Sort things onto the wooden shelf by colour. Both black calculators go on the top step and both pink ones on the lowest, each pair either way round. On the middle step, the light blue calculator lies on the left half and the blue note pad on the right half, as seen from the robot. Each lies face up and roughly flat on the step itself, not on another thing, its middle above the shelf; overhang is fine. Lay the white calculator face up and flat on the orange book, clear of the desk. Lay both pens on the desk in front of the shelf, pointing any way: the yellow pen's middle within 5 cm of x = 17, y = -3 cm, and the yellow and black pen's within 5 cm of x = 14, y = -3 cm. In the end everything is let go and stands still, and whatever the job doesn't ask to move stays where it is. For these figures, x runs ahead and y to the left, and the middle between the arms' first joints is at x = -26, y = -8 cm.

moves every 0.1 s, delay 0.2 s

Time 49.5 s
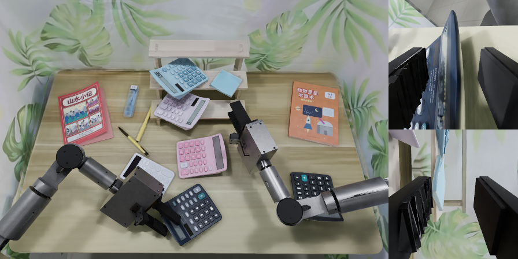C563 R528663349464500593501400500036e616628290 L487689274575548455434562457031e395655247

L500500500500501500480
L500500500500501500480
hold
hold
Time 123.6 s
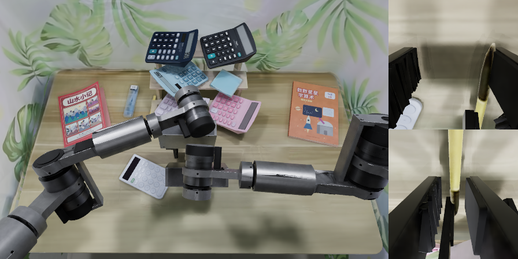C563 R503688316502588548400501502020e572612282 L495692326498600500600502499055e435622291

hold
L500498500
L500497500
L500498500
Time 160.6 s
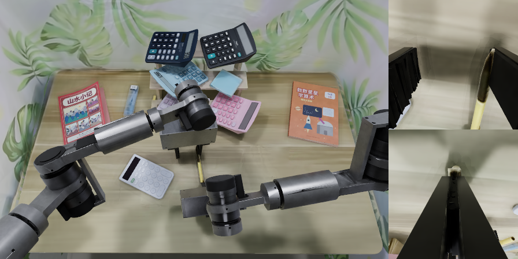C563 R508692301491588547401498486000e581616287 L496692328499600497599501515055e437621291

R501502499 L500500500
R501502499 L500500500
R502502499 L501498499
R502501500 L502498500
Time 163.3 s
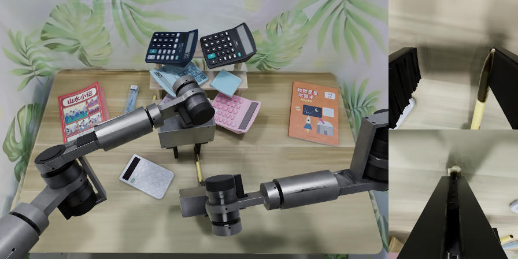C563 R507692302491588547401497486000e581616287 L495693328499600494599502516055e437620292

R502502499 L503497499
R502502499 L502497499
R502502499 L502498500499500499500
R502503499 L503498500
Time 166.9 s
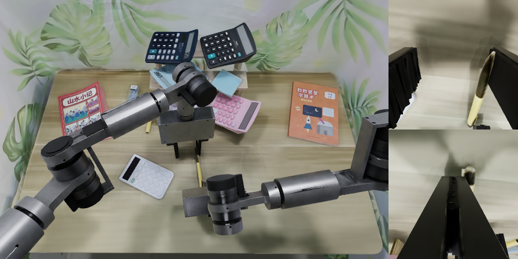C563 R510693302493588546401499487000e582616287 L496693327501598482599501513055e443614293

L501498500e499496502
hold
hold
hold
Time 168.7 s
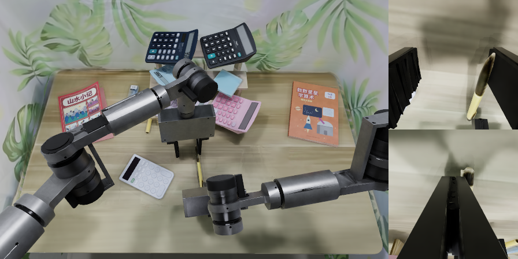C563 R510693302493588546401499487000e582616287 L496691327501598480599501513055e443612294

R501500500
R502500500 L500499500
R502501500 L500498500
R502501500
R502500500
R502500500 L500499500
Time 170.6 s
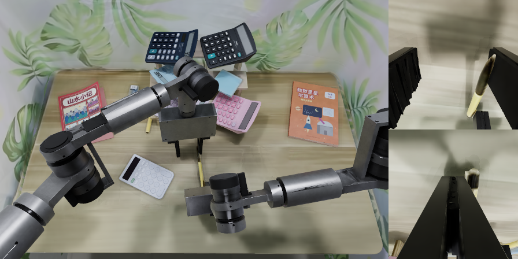C563 R511694302493589546401499487000e583616288 L497689327502598480599501513055e443611294

hold
L500499500
L500498500
hold
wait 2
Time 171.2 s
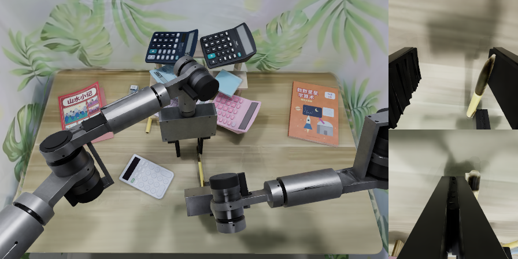C563 R511694302493589546401499487000e583616288 L497688327502598480599501513055e443611294

hold
R501502500
R501504500
R499503500 L500499500500498499500
R497501500 L500500499500496499500
R496500500 L499500499500495500500
R496500499 L499500499500495500500
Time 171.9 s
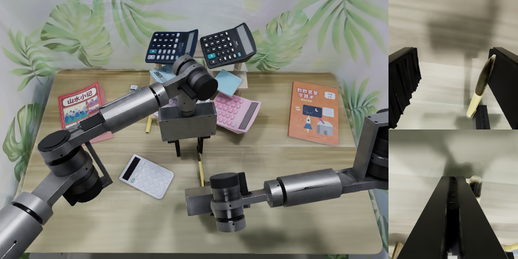C563 R511695303494589546401499487000e583616288 L497688327503598480599500515055e442611295

R496500499 L501500499500495500500
R496500500 L501500499499494500500
R496500499 L501500499499493500500
R496499499 L501500498500492500500
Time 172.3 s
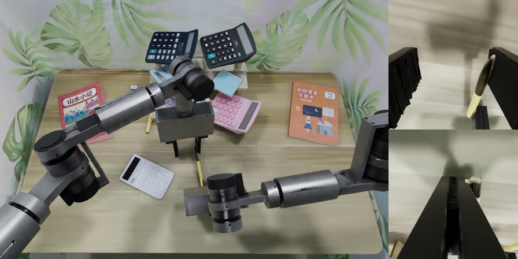C563 R511695303495588546401501487000e582616287 L495688327503598480598501518055e440612295

R500500500 L500500500500500500500
R500500500 L500500500500500500500
R498500500 L506499504501497498500
R500499500 L500499504
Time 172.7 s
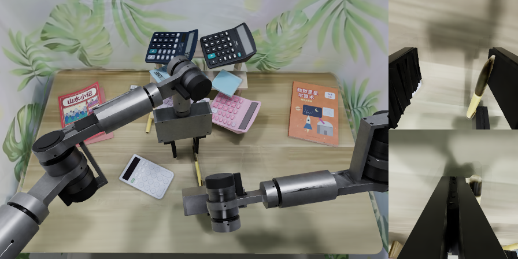C563 R510695303494588546401500487000e581616287 L494688327502598480598501518054e439612295

R500498499 L499499500
R501499500 L499499500
hold
hold
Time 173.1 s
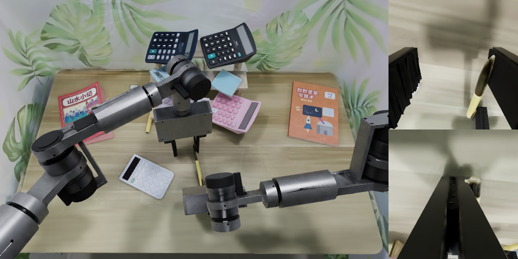C563 R510695303495588547401501487000e581616287 L494688327503598481598500519055e439612295

hold
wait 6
L502500500
L502500500
L502499501
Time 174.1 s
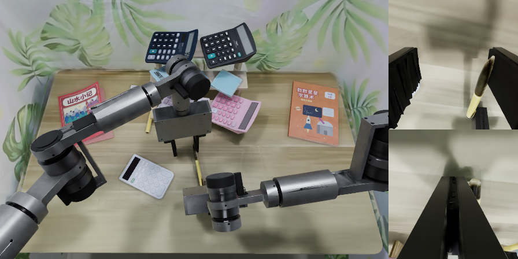C563 R510695303494588546401501487000e582616287 L494688328503598481598500520055e439612295

L501499502
L501499502
L501499502
L501499502
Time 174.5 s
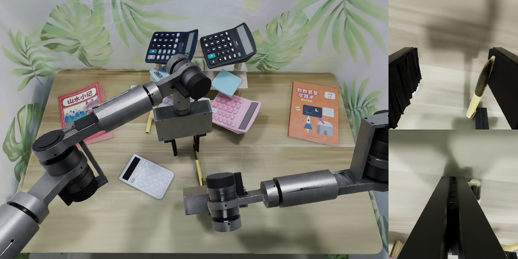C563 R510695303495588546401501487000e582616287 L494688328503598480598501519055e440612295

L501499503
L501499503
L501499503
L501499502
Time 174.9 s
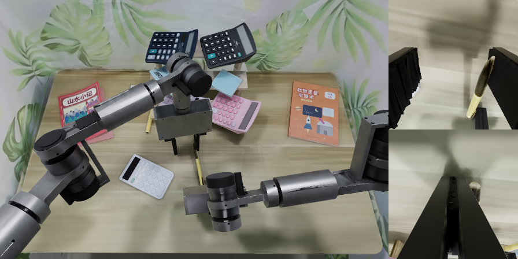C563 R511695303495588547401501487000e582616287 L494688329503598480598500519055e441611295

L501499502
L501499503
L501499503
L501499502
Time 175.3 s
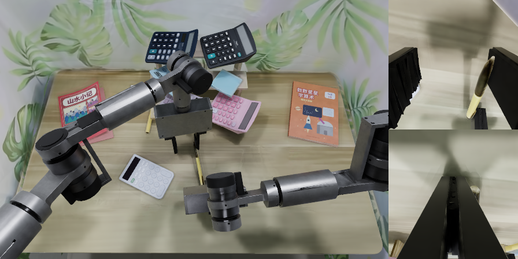C563 R511695304495588547401501487000e582616287 L495688330503598480598500519055e442610295

L502499501
L502500501
hold
L501499502
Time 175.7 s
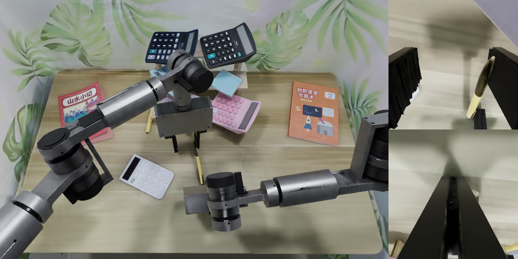C563 R511695304495588547401501488000e582616287 L495688330503598480598500518055e443610295

L501499502
L502499501
L502499501
L501499501
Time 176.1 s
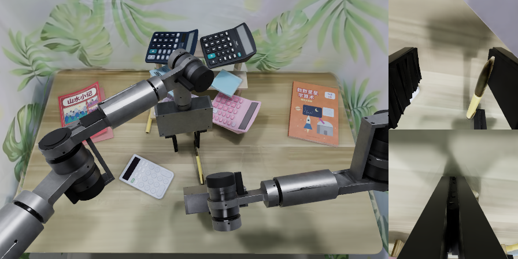C563 R511695304495588547401501488000e582616287 L495688331503598480598501518054e443609295

L501499501
L502499502
L502500501
L502499501
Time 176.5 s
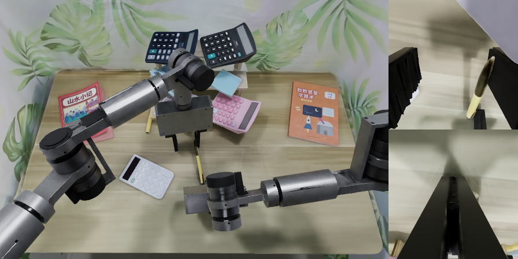C563 R511695304495588547401501488000e582616287 L495688331503598480598501518054e444609295

L501499502e503494501
hold
L501499502
R499500498 L502499502
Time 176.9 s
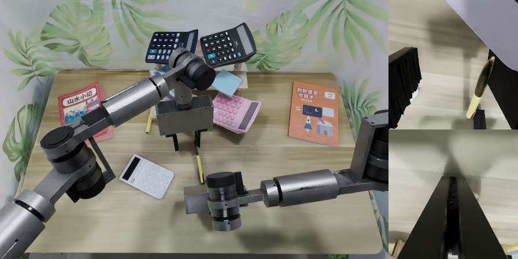C563 R511695304495588547401501488000e582616287 L495688331503598480598501517054e445608295

R499500498
hold
hold
hold
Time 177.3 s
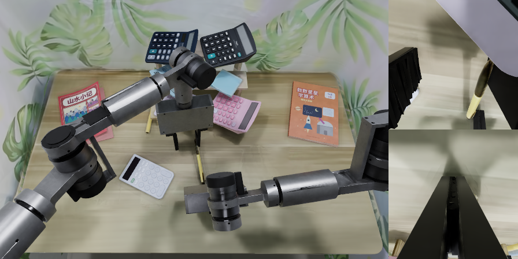C563 R511695304495588547401501488000e582616287 L495687332503598480598501517054e446607295

R498499499 L500500500500500500500
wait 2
L499499500
L498500499
hold
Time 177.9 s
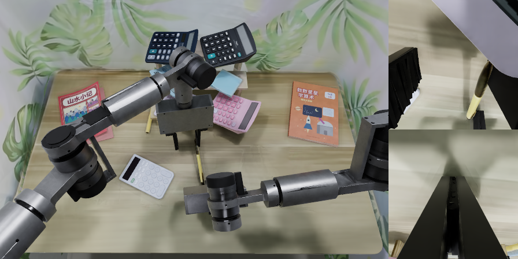C563 R511695303495588547401501488000e582616287 L495687332503598480599500516054e445607295

hold
hold
hold
hold
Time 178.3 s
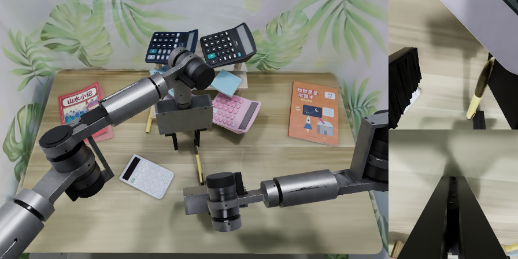C563 R511695303495588546401501488000e582616287 L495687332503598480599500517054e444608295

hold
R501494500 L499499499
R502489500500499500500 L499499498
R502487500 L499500498
R501491501
R499492504500498500500 L500500498
R499489506 L499500496
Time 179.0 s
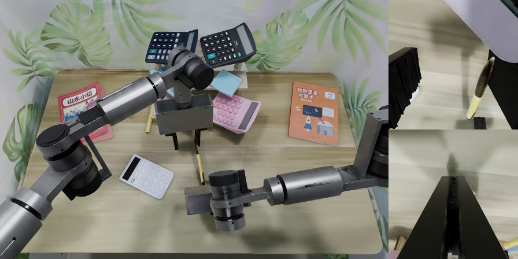C563 R511691302494589545401500487000e583614289 L495686332504598481598500518055e443608296

R500487507 L499500496
R500487507 L499500497
R499492504 L499500498
R495496505500499500530 L499500498
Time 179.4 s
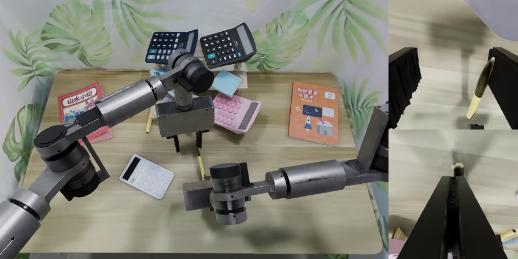C563 R510686304493589545401500485000e583612290 L496686330505598481598499519055e441609296

R492497508500499500530 L499500498
R491497509500499500510 L500500498
R491497509 L500500498
R492497508 L499500498
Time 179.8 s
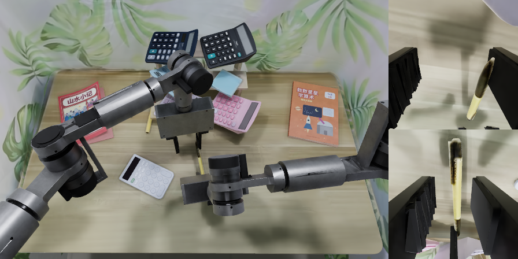C563 R508684307492589545401500484030e582610290 L496686329505598481598499519055e440609296

R493497507 L499499498
R494498505 L500500498
R495502504
R496505503
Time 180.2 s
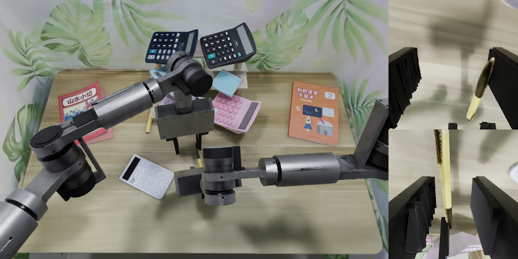C563 R504683311492589545401500483030e580609290 L496686328505598481598499519055e439610296

R497506502
R497505502
R499503501
R500503501
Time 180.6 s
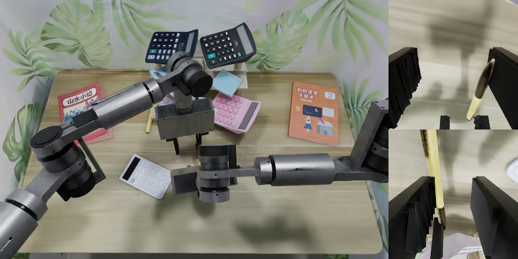C563 R502684312492589545401499483030e578609289 L496686328505598481598499519055e439610296

R500504501
R500504501
R501504502
R501504502
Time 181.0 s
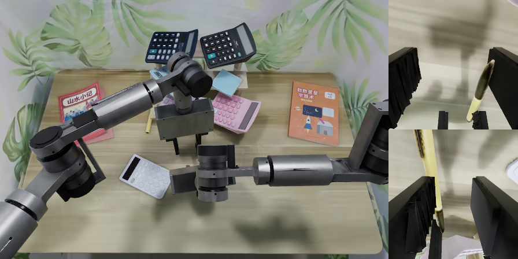C563 R502685312491589545401499483030e578610288 L496687328504598481598499519055e439610296

R501503501
R500503501
R500503501
R501502501
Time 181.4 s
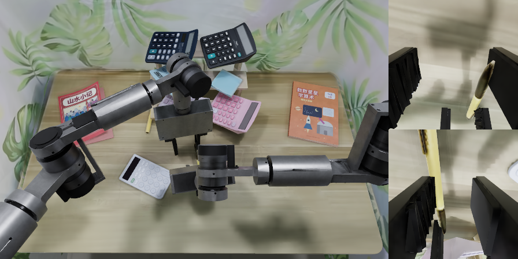C563 R501687313491589546401499483030e578610288 L495687328504598481598500519055e439610296

R501502501
R501503501
R500503500
R501503500
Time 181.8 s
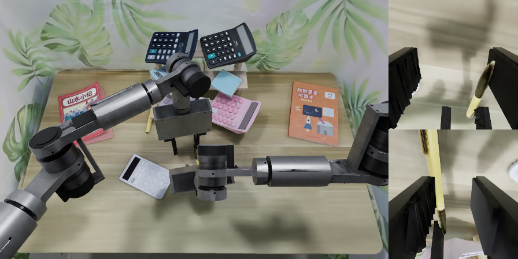C563 R501687314491588546402499483030e578610288 L494687328504598481598500519055e439610296

R501503500
R501503501
R501504501
R501503501
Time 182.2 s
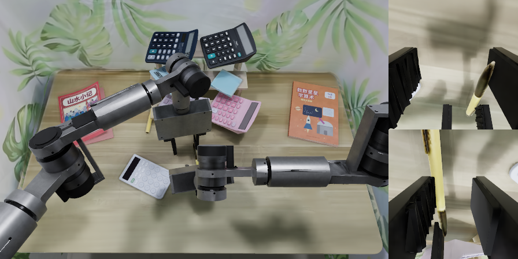C563 R501688314491588546402499482030e578611287 L494687328503598481598500519055e439610296

R501503500
R500502500
hold
hold
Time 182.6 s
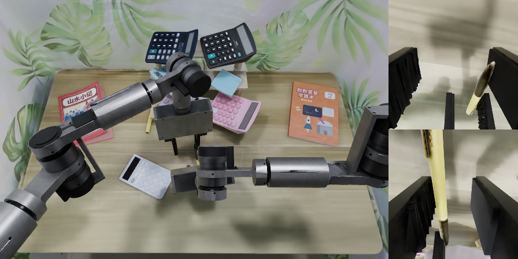C563 R502690314492589546402500483030e578611287 L495687328504598480598500518055e439610296

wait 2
R501500500500499500491
R502500501500499500491
R503500501
R502500500
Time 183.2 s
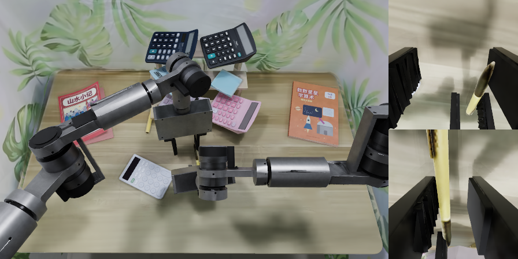C563 R503690315492589546402500483023e578612287 L495687328504598481598500518055e439610296

R502500500
R503500500
R502500500
R502500500
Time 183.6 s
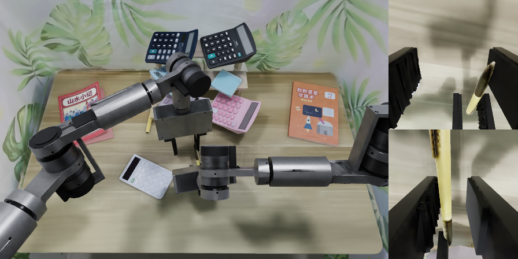C563 R503690314491589545402500482022e579612288 L495687328504598481598500518055e439610296

R502500501
R502500501
R501500500500500500478
R500500500500500500478
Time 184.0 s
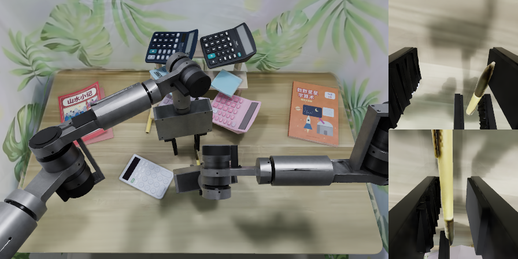C563 R503690314491589545402499482022e580612288 L495687328504598481598500519055e439610296

R500500500500500500492
R500500500500500500492
R500500500500500500492
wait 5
R500500499
hold
hold
hold
R501501497
R501501497
R500500498
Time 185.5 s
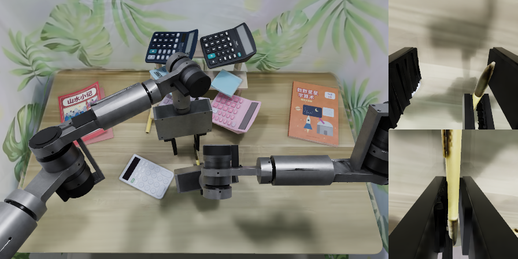C563 R504690315492589546402500482009e580612289 L495687328504598481598500518055e439610296

hold
R500501498
R500501498
hold
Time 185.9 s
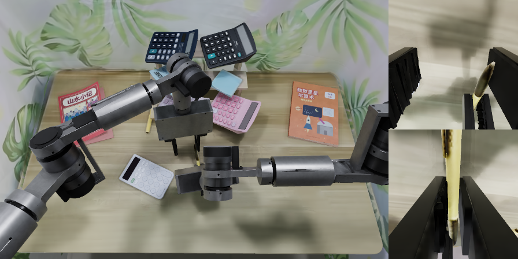C563 R505690314492589546402500482009e580612289 L495687328504598480598500518055e439610296

R500500499
R500501498
R500501498
hold
R500500498
hold
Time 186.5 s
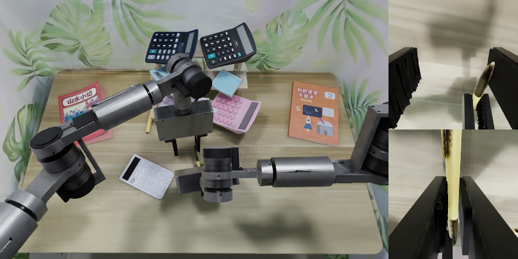C563 R505690314492588546402500482009e580612288 L495687327504598480598500517055e439610296

R500501499
R500501498
R501500498
hold
R500501499
hold
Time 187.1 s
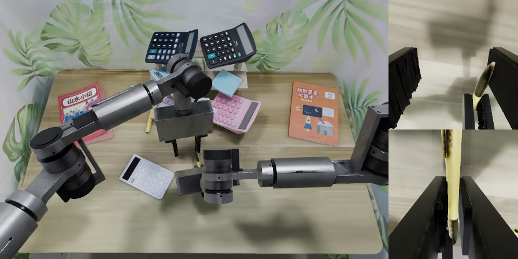C563 R505690313492588546402500482009e580612288 L495687327504598480598500517055e439611296

R500500498
R500500498
hold
R500501498
R500501498
hold
R500500498
R500500498
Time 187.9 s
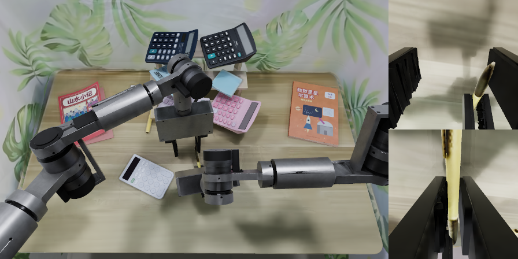C563 R505690313492588546402500483009e580612288 L495687327504598480599500517055e439611296

R500501498
R500501498
R500501498
R500500497
R501500496
R501500495
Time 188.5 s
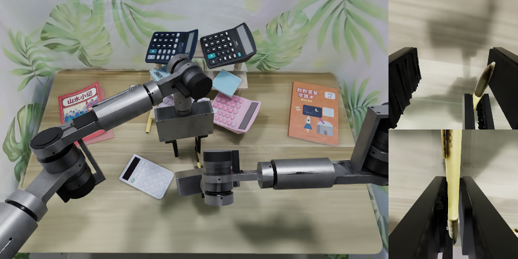C563 R505690313492588547401500483009e580612288 L495687326504598480599500517055e439611296

R500500496
R500500496
R500500496
R500500496 L499499502
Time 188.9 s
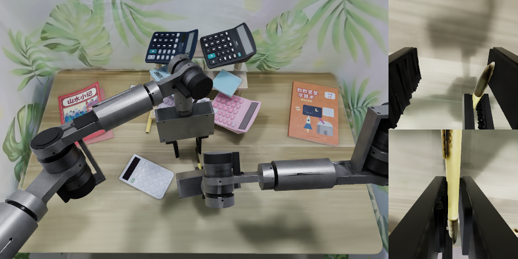C563 R505690312492588547401500483009e580612288 L496687326504598479599500517055e439611296

R500500495 L499499502
R500500495
R500500495 L499500502
R500500496 L499500502
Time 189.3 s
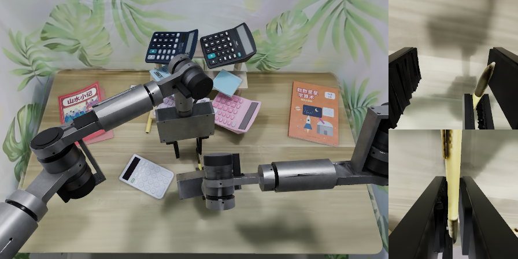C563 R506690312492588547401500483009e581612288 L496687325504598478599499516055e439611296

R500500496 L498500503
R500501495 L498500503
R500501495 L499500502
R499500497 L499500503
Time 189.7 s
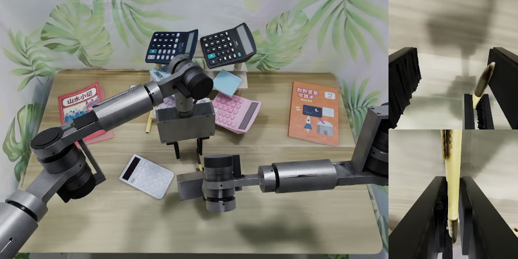C563 R506690311492588547401500484009e581612288 L496687325505597478599499516055e439611296

R499500497 L498500503
R500501496 L498500503
R500501497 L499500503
R499501497 L499500503
